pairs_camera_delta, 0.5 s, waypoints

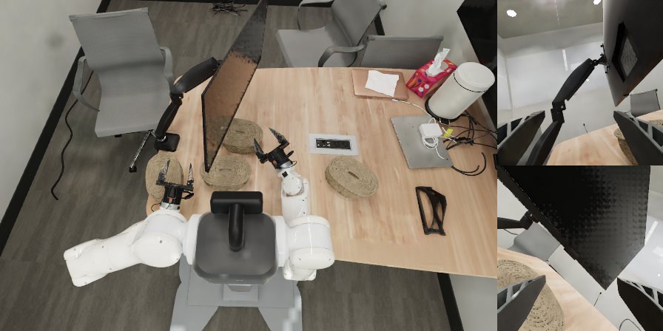R 67 -128 1192, -52 -82 24, 74 -57 -36, 79. L -281 -3 1122, 21 -97 10, 96 22 19, 79. Camera 1204, 1 -46 -89

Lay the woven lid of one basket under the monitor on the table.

R: position x=-45 y=-7 z=+41 rotation rx=-25.9 ry=+4.1 rz=-19.5
